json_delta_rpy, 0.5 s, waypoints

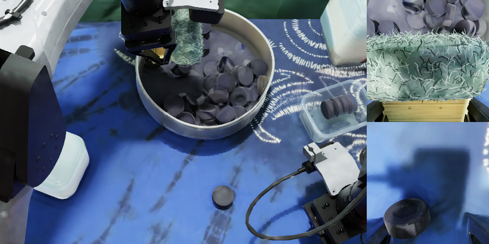R 149 -275 22, 6 -3 -100, 39 -92 5, 68. L 390 -9 152, -1 -25 -97, -100 -2 2, 68. Camera 1 0 715, 41 -6 -91, -3 -100 5

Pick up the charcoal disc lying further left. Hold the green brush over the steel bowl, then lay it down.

{"right": {"position": {"x": -1.1, "y": 11.9, "z": 5.0}, "rotation": {"roll": 21.4, "pitch": -37.5, "yaw": 1.0}, "grip": 0.70}, "left": {"rotation": {"roll": -0.1, "pitch": 0.0, "yaw": 0.0}, "grip": 0.28}}
